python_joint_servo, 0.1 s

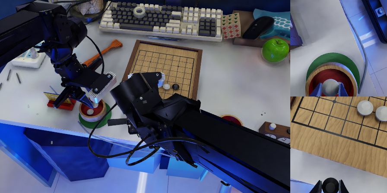R joints 48 110 82 -29 20 29, 373 10 98, 57 14 -81, 22 -98 -1, 18. L joints -12 132 117 -79 22 104, 412 155 73, -17 -37 -91, -91 42 0, 18. Camera 75 -28 605, 57 8 -82, 13 -99 0
right.servo_j([0.831, 1.928, 1.433, -0.499, 0.353, 0.498])
right.gripper.move(0.018)
left.servo_j([-0.218, 2.305, 2.038, -1.375, 0.386, 1.817])
left.gripper.move(0.018)

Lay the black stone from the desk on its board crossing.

right.servo_j([0.801, 1.963, 1.616, -0.719, 0.424, 0.653])
right.gripper.move(0.000)
left.gripper.move(0.000)
